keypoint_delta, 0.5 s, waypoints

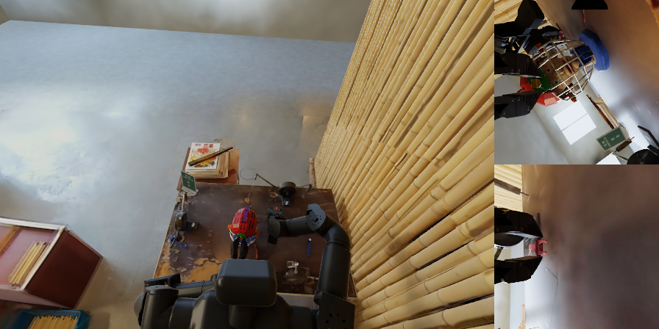R 198 1227 714, 18 70 69, -97 1 25, 34. L -8 1092 468, 11 13 99, -83 -54 16, 25. Camera 1261, 2 75 66, 100 -2 0

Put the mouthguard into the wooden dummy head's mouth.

R503432472460524483527519471 L513480496496497501503502500
